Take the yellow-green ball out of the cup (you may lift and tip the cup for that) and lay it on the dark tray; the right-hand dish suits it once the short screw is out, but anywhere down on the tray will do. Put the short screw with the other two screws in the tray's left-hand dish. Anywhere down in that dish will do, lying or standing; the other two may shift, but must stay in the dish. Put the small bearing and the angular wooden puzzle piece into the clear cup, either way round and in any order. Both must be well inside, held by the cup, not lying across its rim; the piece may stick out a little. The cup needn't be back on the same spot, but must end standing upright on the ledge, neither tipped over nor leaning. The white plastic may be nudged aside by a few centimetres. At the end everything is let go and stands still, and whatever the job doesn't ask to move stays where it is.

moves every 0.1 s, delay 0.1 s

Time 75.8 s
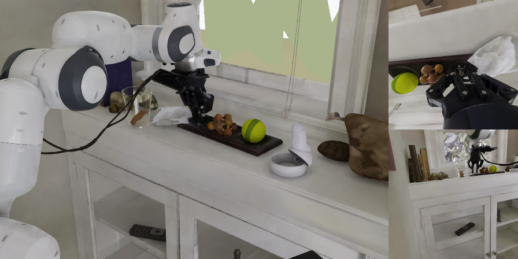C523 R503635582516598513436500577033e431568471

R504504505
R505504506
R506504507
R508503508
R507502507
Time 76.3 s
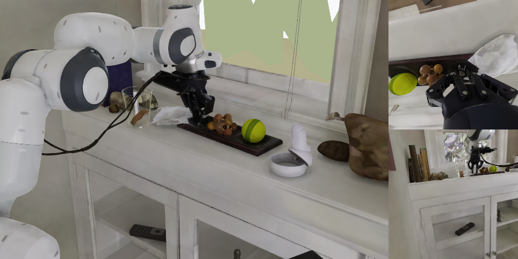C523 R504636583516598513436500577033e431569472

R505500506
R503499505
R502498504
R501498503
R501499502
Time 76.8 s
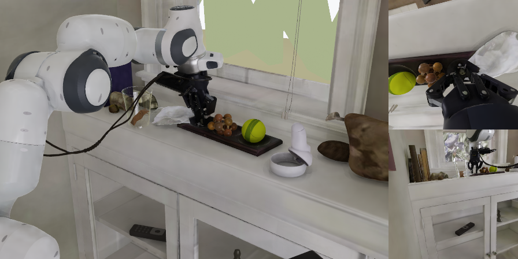C523 R505637584516598513436500577033e432570473

R501499502
R501499502
R500499502
R500499502
R500499502
R501499502
R500499502
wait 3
R500499501500501501467
R500499501500501501467
R500500500500500501470
R499500499500500501479
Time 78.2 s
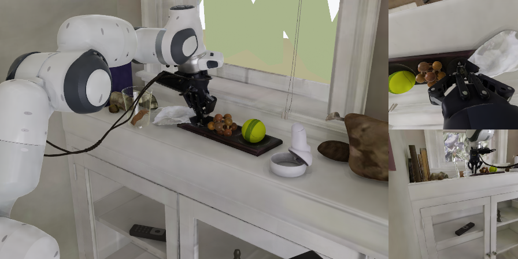C523 R506637585516598513436500577019e432570473

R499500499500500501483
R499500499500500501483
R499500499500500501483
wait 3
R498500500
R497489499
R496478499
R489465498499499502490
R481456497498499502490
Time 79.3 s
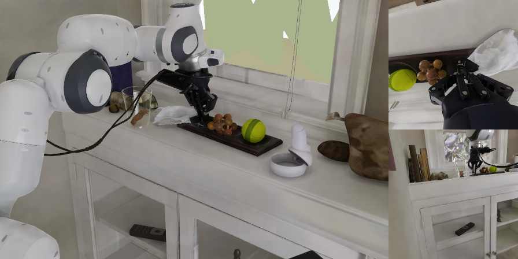C523 R506634585517598514437500577017e432570473

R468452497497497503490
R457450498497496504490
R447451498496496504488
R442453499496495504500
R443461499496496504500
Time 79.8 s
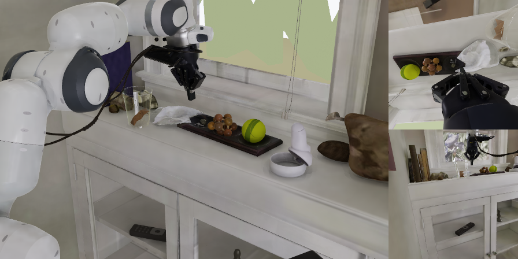C523 R495617586513598512433500575000e430570473

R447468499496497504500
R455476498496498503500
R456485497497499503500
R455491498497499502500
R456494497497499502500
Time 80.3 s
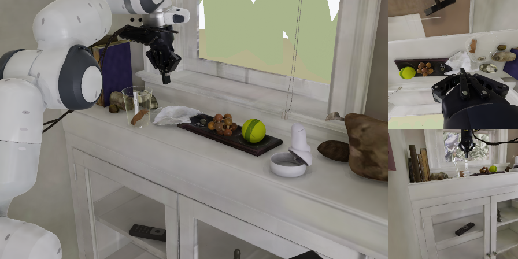C523 R479607588509599510430499572000e427569474

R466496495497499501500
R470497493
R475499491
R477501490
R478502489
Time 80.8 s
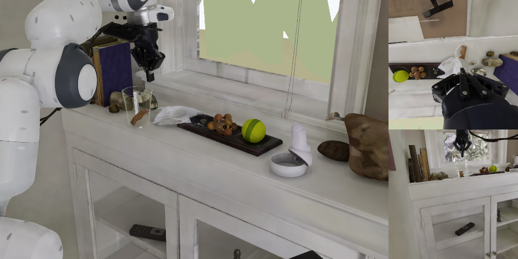C523 R466606591507599510429498570000e423569475

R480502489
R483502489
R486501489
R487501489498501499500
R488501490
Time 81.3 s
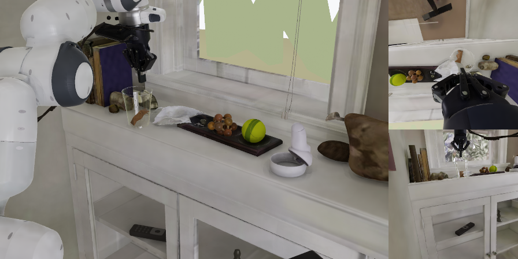C523 R460607591506599509429498570000e422568474

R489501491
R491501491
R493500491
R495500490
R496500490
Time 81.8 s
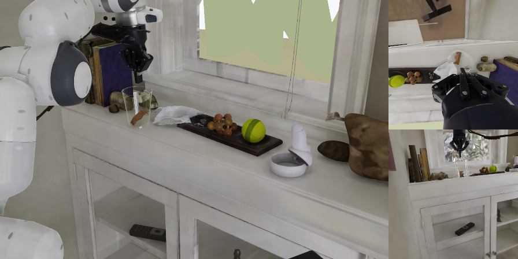C523 R458607591506599508429498570000e421567474

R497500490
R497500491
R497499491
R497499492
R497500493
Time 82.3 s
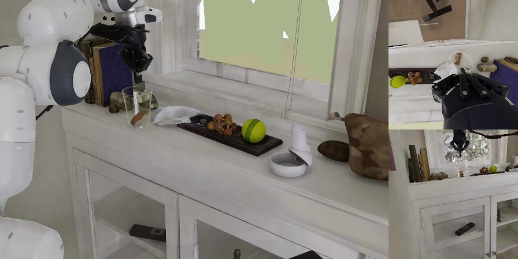C523 R458607590506600508429499570000e421567473

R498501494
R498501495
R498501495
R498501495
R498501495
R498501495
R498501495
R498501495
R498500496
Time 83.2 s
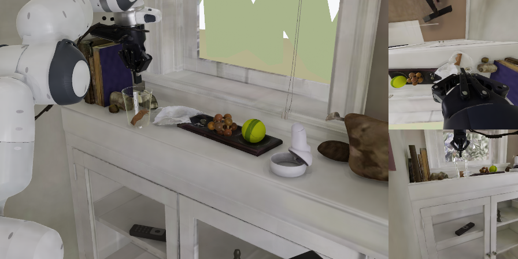C523 R457607589506600507429499570000e420566472

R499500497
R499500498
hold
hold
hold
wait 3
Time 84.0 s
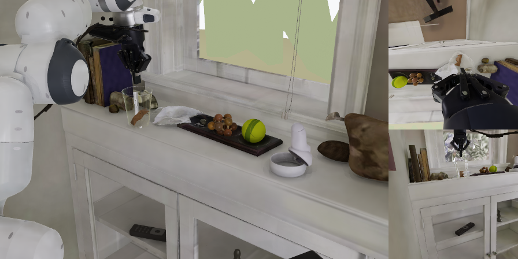C523 R457607588507600507429500571000e420566472

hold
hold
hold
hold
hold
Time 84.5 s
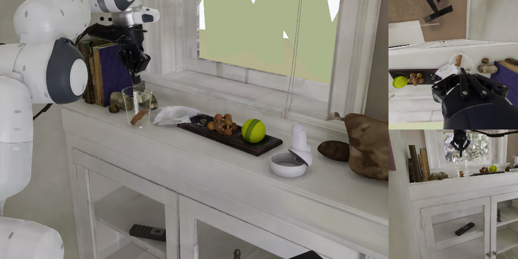C523 R457607588507599507429500571000e420565471

R516501499501501499514
R531501497502502498511
R531501497502502499509
R537502495502502499517
R541503495502501499516
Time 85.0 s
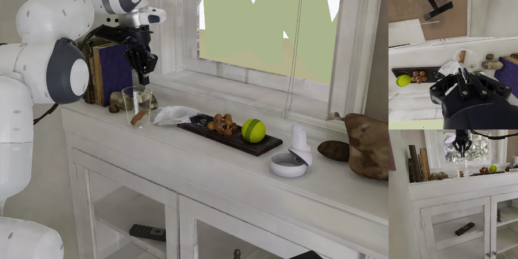C523 R463607588510599509432500573012e421565471

R544504494502501498518
R547509494502500498514
R547513495502500498505
R546516495502500498500
R532513497
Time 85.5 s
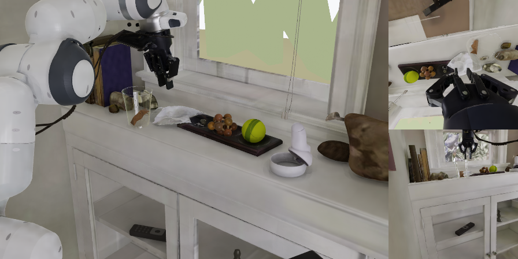C523 R480610585513599511436500577033e424565469

R530517498
R530521499501498499500
R534524500
R529522500501498500500
R526521502
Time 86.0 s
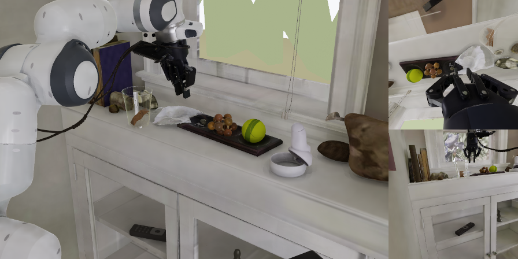C523 R492616583516598512438501578033e427565469

R522519504
R519517505
R516516506501498501500
R514514506
R512512507501497501500
